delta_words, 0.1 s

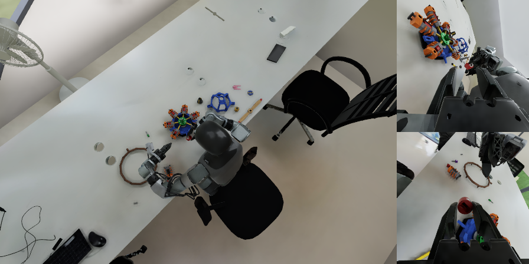R -55 1096 316, -66 51 -55, -75 -41 52, 25. L -167 1068 266, 61 21 76, 44 -89 -11, 35. Camera 1235, -1 95 30, 100 1 0

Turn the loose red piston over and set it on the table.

R right 28 down 33 near 18 tipaway 10 ccw 6 tipright 13 close 25 L left 10 down 10 near 18 tipnear 9 cw 3 tipleft 12 open 1
